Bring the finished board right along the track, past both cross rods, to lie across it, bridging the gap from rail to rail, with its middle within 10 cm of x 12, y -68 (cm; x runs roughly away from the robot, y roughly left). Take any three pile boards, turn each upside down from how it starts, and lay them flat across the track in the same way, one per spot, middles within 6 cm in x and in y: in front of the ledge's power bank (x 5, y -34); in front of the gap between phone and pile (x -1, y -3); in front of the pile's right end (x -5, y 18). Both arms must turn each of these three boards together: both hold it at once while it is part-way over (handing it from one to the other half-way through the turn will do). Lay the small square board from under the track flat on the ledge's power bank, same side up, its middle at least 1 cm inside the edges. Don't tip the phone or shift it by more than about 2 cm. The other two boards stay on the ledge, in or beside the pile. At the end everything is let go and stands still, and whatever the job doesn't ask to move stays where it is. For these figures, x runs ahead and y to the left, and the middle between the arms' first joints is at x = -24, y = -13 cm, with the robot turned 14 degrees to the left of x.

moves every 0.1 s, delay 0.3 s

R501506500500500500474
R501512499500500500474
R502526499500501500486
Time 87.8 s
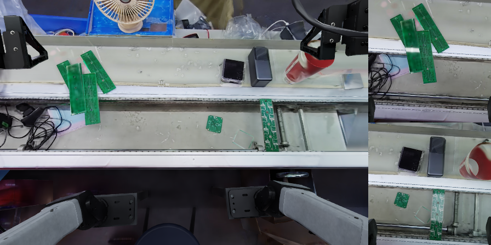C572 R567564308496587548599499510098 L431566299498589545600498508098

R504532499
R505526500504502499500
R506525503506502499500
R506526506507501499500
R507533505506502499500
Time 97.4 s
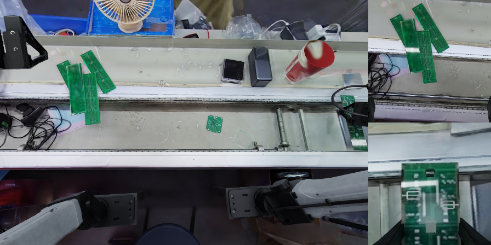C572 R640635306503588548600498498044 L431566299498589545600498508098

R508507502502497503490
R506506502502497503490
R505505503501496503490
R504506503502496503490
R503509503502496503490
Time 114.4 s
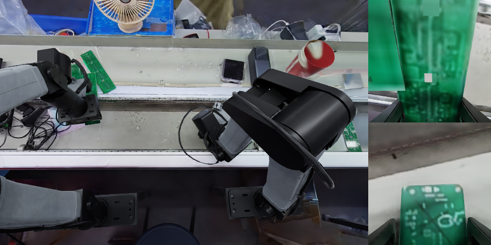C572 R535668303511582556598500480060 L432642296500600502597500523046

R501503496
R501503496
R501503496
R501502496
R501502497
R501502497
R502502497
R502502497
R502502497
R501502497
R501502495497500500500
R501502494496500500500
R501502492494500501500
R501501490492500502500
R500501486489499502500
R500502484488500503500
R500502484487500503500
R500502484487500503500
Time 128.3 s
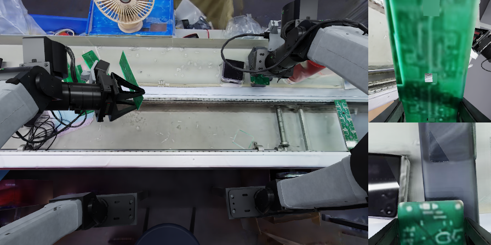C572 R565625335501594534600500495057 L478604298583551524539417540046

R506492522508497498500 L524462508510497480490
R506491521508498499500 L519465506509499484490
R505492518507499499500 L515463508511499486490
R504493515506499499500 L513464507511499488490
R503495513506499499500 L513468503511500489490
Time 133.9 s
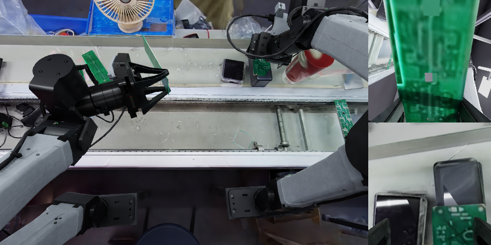C572 R561620347488588546598517492074 L495588301592510537498405532046

R449480514509504531500
R448476511508503532500
R447472509507501532500
R446471506507500532500
R447471503505499532500
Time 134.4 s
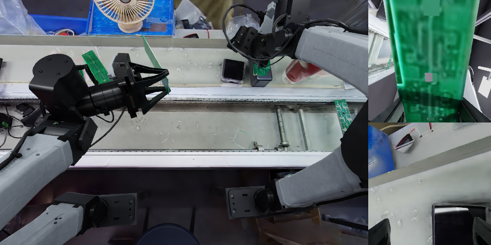C572 R545619351466577554587548486074 L495588301592510537498405532046

R448471499504498532500
R450469495502495532500
R450467491501493531500
R451465486500491531500
R451465482499490530500
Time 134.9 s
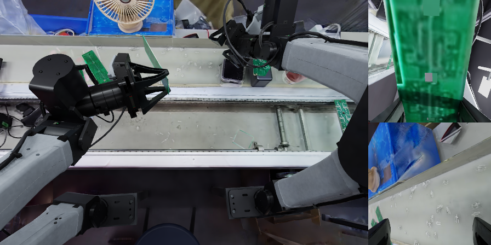C572 R528614350443560556565575485074 L495588301592510537498405532046

R453465478497489529500
R455465476496488529500
R458466471495486527500
R460467466494484526500
R464468464493483523500
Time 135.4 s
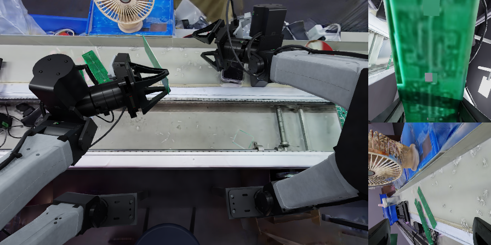C572 R512608344422541548537591483074 L495588301592510537498405532046

R469469466494483520500
R475472469496485516500
R482478477498488512500
R485481479499490510500
R486483482499491509500
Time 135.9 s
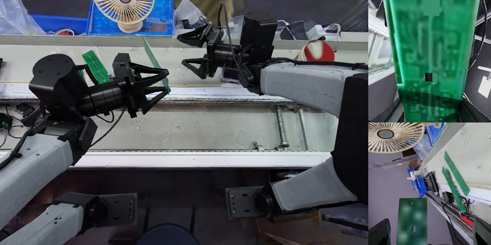C572 R501601333408523531515595474074 L495588301592510537498405532046

R486486482499491508500
R487486483500492507500
R488488484500492506500
R490490486500493505500
R490490487501494505500
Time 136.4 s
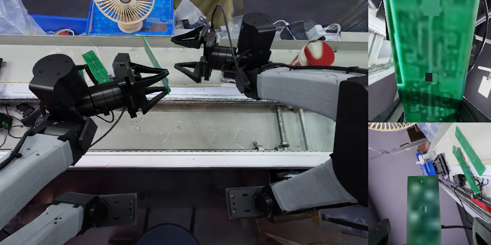C572 R497597328404515522508595470074 L495588301592510537498405532046

R491491487501494505500
R491493487500494505500
R492493489501495504500
R493495492501496503500
R494497493502496502500
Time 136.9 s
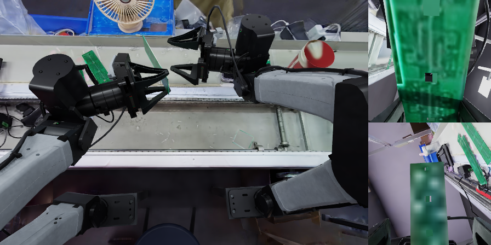C572 R494595324402511517505595468074 L495588301592510537498405532046

R495498494502497501500
R495499494502497501500
R495499494501497501500
R496499495501497501500
R498500497
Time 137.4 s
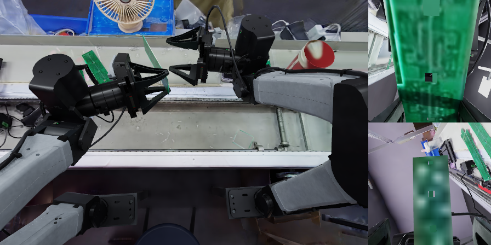C572 R494594323402509516504595468074 L495588301592510537498405532046

hold
hold
R500502500
R500503501
R500503501
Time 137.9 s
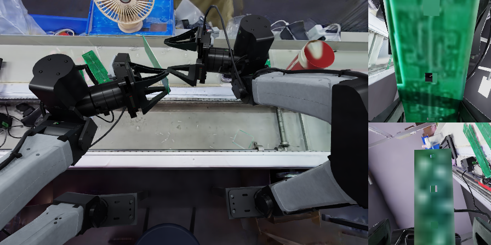C572 R493593322401508513503595470074 L495588301592510537498405532046

R500503501
R500502501
hold
hold
hold
R497501501
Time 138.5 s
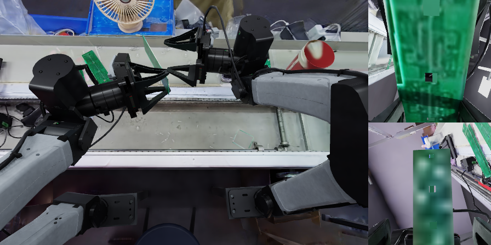C572 R493593322401508513503595469074 L495588301592510537498405532046

R495501501
R489500502500499501500
R484499503
R480497506502499501500
R479492508503499502500
R481489510505500502500
R488490509504501502500
R491491509504502502500
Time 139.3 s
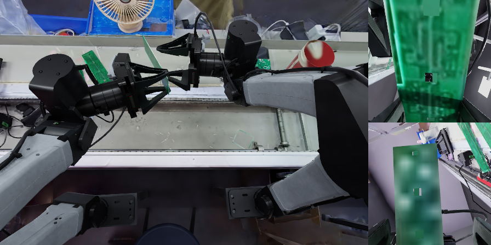C572 R487597320401508508505594466074 L495588301592510537498405532046

R492492509503502502500
R490491509503502502500
R489491508504501502500
R491490508504501501500
R492491508504501501500
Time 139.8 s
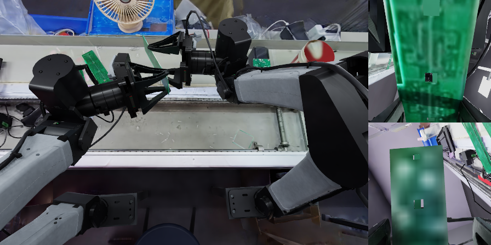C572 R483597321400507507505594467074 L495588301592510537498405532046

R493491508503502501500
R494494508503502501500
R496494507502502501500
R498494507502502501500
R498492507503502501500
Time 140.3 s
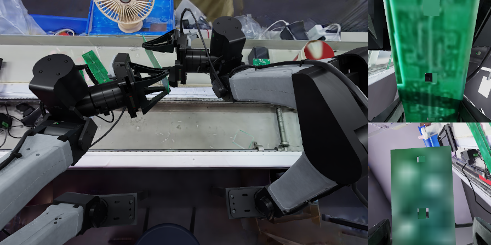C572 R480596321400507506504595468074 L495588301592510537498405532046

R498491507503502501500
R498491507503502501500
R499493506503502501500
R499496503
R500498501
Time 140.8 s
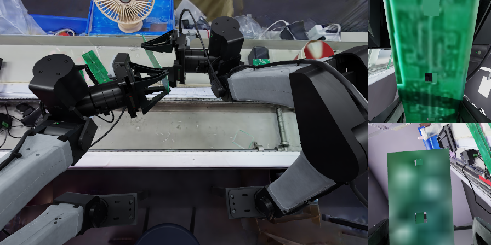C572 R479596322400507506504595468074 L495588301592510537498405532046

hold
hold
hold
R500499500500499500462
R500499500500499500462
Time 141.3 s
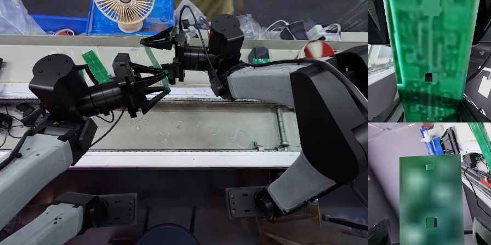C572 R479595323400506508503595469074 L495588301592510537498405532046

R500499500500499500480
R500499500501500500492
R500499501501500500492
R500499501501500500492
hold
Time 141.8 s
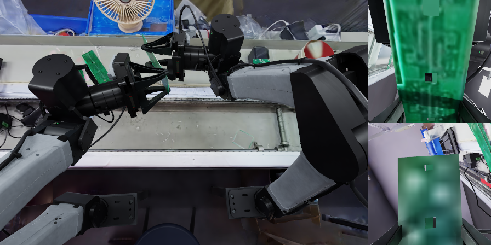C572 R479594323400506508503595469046 L495588301592510537498405531046

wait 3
L500501500499500500519
L500501500499500500519
L500501500500500500514
R501502499
R501503499
R501503499
R501503499 L496500498
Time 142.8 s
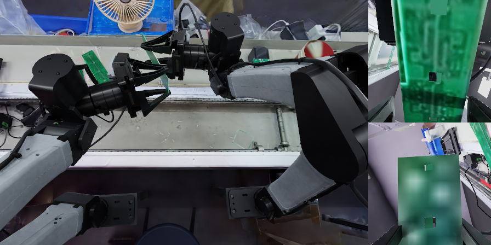C572 R479594323400506508503596471046 L495588301592510537497405532063

R501503499 L492500497
R501503499 L481498492500501502500
R501502499 L471497488499501505500
R505504498499500498490 L462496484498502510500
R508506497500500497490 L461496480497505513500
R509506496500500496490 L469502479495506512500
R519507494502500492490 L468513474491507515500
R528507491504501488490 L464520472488507518500
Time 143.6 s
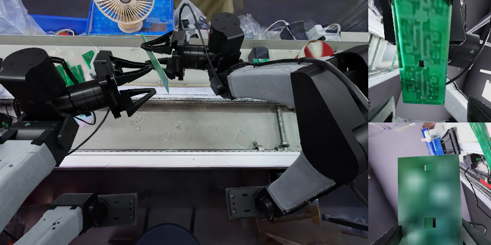C572 R479594323400506508504596471046 L485584300590515540502405530063

R526503490504500489490 L470519475489507515500
R530506487505499487490 L469522477489507517500
R534514484505498484490 L469526479490507519500
R535516483504498484490 L474527481491507517500
R538516482505498483490 L472529487491506518500
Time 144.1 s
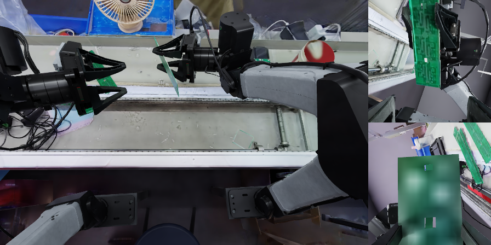C572 R486598323402516511513596474046 L472584299587534537521408534063

R539516481505498481490 L469530492492506519500
R536515482504499482490 L471528496492505517500
R538513483505499482490 L469530498492504518500
R539511484507499481490 L467531499492504519500
R536508486506498483490 L468528499492503517500
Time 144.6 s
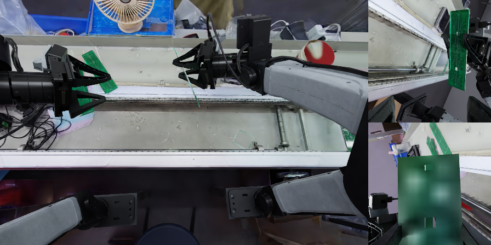C572 R500604320407535514532593480046 L460592298577556530544419538063

R537508485507499482490 L466530500492503518500
R539509485507498481490 L464531501492503519500
R536508485506499483490 L466529502493503518500
R538510483505499482490 L464530503493503519500
R539513482505499481490 L462531503493503520500
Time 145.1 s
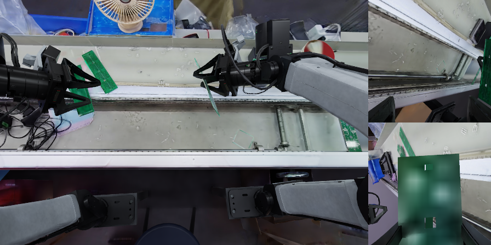C572 R515611317417553518551585487046 L448602300563574523562433541063

R536513481504499482490 L464529502493502518500
R538515480504499482490 L464530503493502519500
R539516479503499481490 L464531502492502519500
R536514481503499483490 L467529502493502518500
R537514481503499482490 L472531501493503519500
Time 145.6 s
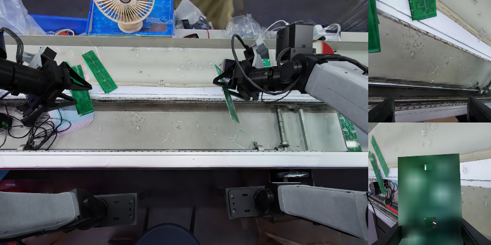C572 R530615315431567526568573494046 L436611303545588517577452542063

R539515481504499482490 L476533499493503520500
R536513482503500483490 L481532497493503518500
R537513482504500482490 L488536493491502517500
R537513483504499482490 L492537491490501517500
R535513484504499483490 L494534490491500515500
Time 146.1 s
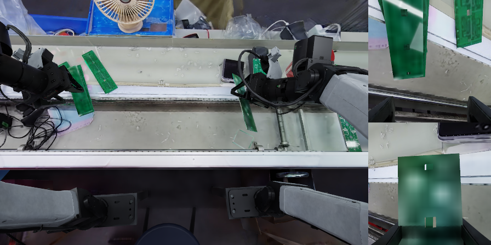C572 R545621311447579532583556497046 L425620306523596514587473542063

R537514486505500482490 L495529490492499512500
R536514488506499481490 L493525490492498510500
R531512490506499483490 L494521489493498508500
R526513493506500482490 L497518488493498505500
R521514495507500483490 L499515486493498503500
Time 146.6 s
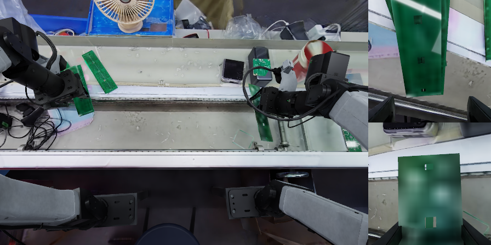C572 R559627306466586538593538499046 L424629306506599509592491539063

R518514496506500483490 L499512487493498501500
R514508499505500488490 L500512486493499500500
R510505502505501489490 L501512486493499500500
R507505503506501490490 L501512486493499500500
R503507500505501491490 L501510487493499500500
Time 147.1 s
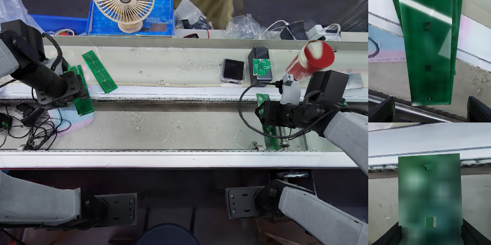C572 R568635303483589543598518501046 L423631307500600509592497540063

R502506500504501492490 L501506491495500500500
R503504502504502493490 L501502495
R503503503504502493490 L501500496
R502504502504502494490 L501500497
R501503501503502496490 L501500498
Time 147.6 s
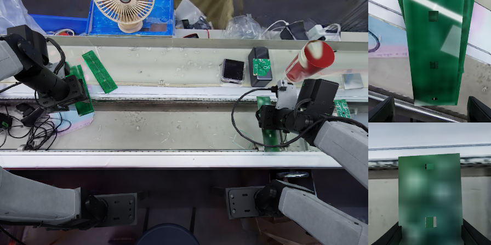C572 R570639303493588547600506502046 L423633305499600504591499541063

R500501500502502498490
R500500500
hold
R498501498
R498501497
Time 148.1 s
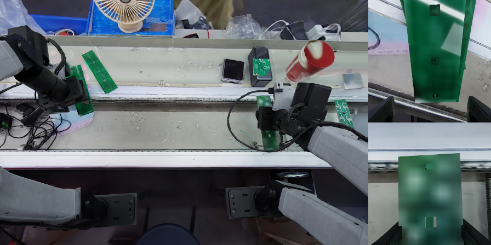C572 R571640304500586551600499502046 L423633304500600503591499541063

R498501497
R499500497
R499500498
hold
hold
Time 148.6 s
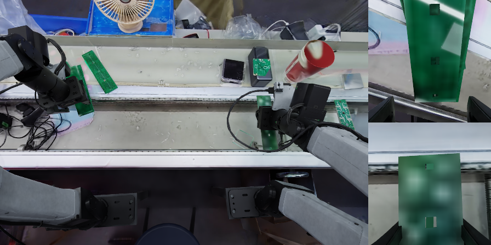C572 R571640304500586551600499501046 L423633304500600503591499541063

hold
L501502500501499500500
L502504500
R500502500 L503508501501498500500
R500504500499500500490 L502509503502497500500
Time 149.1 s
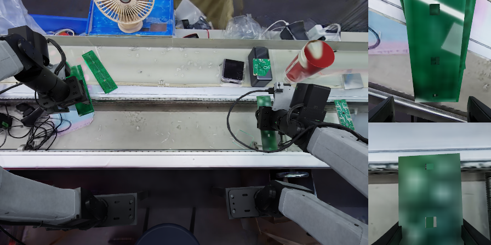C572 R571640304500586551600500501046 L423633304500600503591499541063

R500504501 L501509505502497500500
R500506501 L501509505502497500500
R500508501 L501509505
R500507502 L501508505
R500508502499501500490 L500507504
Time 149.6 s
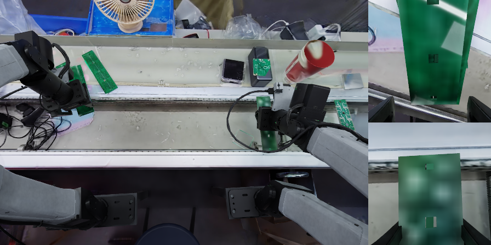C572 R571640304500587550600500501046 L424636303500600502591499541063

R500508503 L499506505
R501506504 L499504504
R501503504 L499503504
R501501504 L499502503
R501501503 L499501503
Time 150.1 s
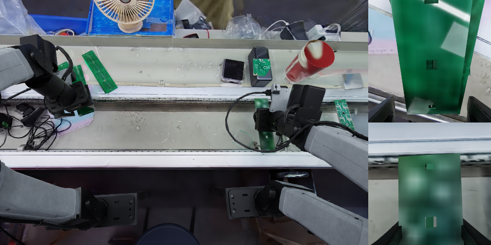C572 R570643303499588548600500501046 L424639303500600502591499542063

R501501503 L499501503
R501501503 L500501503
R501502502 L500501503
hold
hold
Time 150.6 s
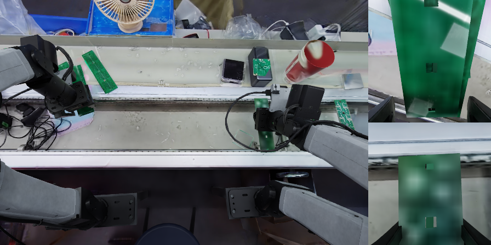C572 R570643304500588548600500500046 L424639303500600503591499542063

hold
hold
hold
hold
R500500499499500500525 L500500500500500500472
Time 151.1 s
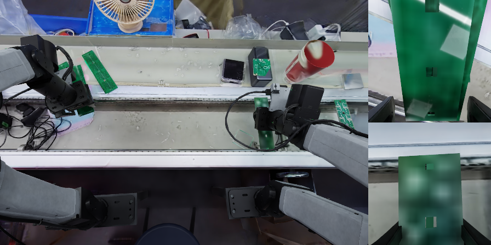C572 R570644304500587549600500500046 L424640304499600503590499543063

R500500499499500500525 L500500500500500500472
R500500499499500500518 L500500500500500500484
L500500500500500500489
L500500500500500500489
L500500500500500500489
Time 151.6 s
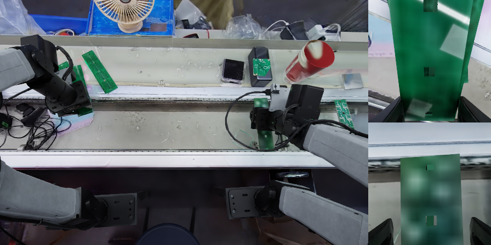C572 R570644304500587549600500500069 L424640304499600503590499543047

hold
hold
hold
R500498502
R501498502
R501498503
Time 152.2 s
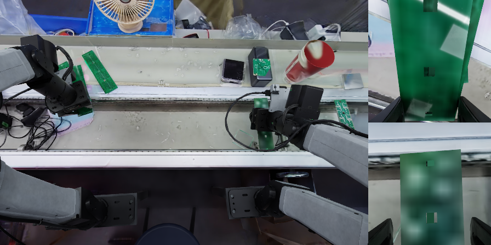C572 R570644303500588548600500500070 L424640304499600503590499543047

R500498503
R501498503
R500499501
hold
hold
hold
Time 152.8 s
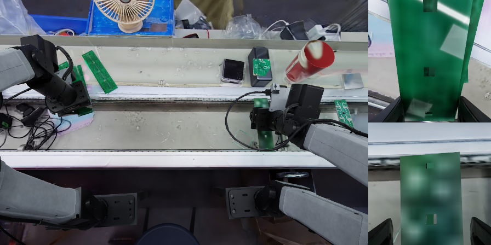C572 R570644304500588548600500500070 L424640304499600503590499543047

L500500500500500500514
L500500499500500500509
L500500500500500500507
hold
hold
hold
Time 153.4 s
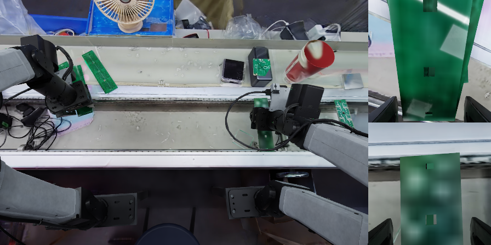C572 R570644304500588548600500500070 L424640304499600503590499543057

hold
L500499500
L500498500
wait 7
L500498500
L500497500
L500497501
L499497501
L499497502
L499497502
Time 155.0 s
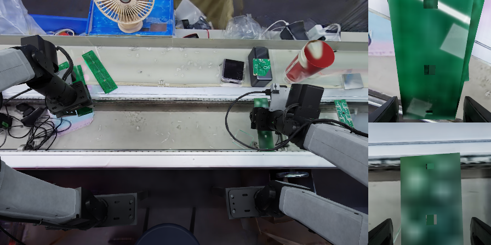C572 R570644304500588548600500500070 L424640303500600503590499543057

L499497502
L499497502
L499497503
L499497503
L499498502
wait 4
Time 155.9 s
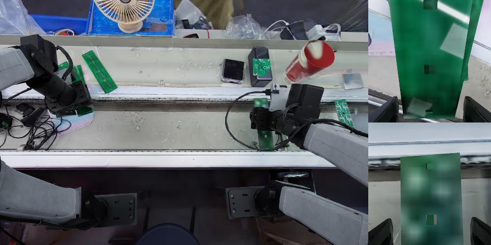C572 R570644304500588548600500500070 L424639304500600503590499543057

hold
hold
hold
hold
L500501500
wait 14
L501501499499500500479
L501501499499500500479
L500501499499500500489
L500501499499500500493
L500501499499500500492
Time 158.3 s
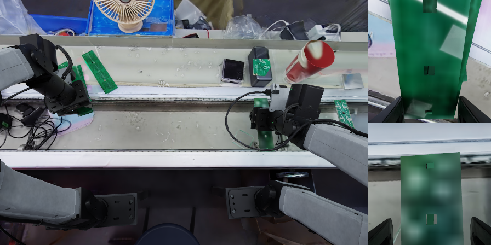C572 R570644304500588548600500500070 L424639304499600504590499543046

L501501499499500499492
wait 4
R500496500 L500498499
R500492500 L501495499
R500482500 L503489499500500497490
R499474501 L506484500501500495490
R494467506501501504506 L510476501503499492490
R490465510501501508506 L513470502504499489490
R481472514502503514500 L517463503506498486490
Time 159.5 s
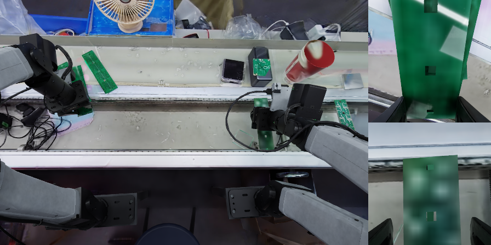C572 R570641304500587549600500500070 L425638303501600502590499543044

R473478519503503520500 L519461503507498484490
R466482525505504524500 L523462501507497481490
R464483529506505527500 L527464500507497480490
R473486525505504520500 L521473501506498484490
R473481528507504521500 L524474502507498484490
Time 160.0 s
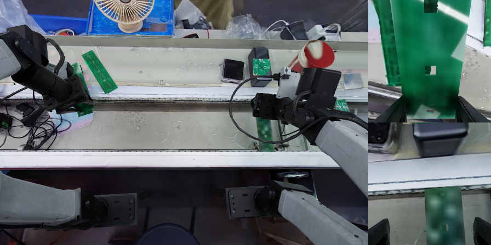C572 R566629310493583555599510498075 L430630303515599504588485544044

R471477532508504523500 L526473503507497482490
R476480528507503519500 L520476504507497486490
R472479528507502521500 L524475503507496484490
R468476528506501523500 L528475502507496483490
R461473529505499527500 L534473501507496480490
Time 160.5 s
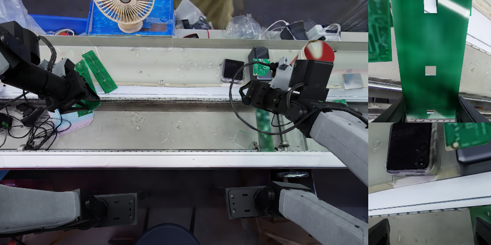C572 R555626317476577559593535493075 L439622302534594509583466544044

R458469529505498529500 L538472499507496478490
R457468528504498530500 L540473498506496476490
R456468526503498530500 L541473498506497476490
R456468523501496530500 L541472499507497476490
R456467520500495530500 L541471500508497476490
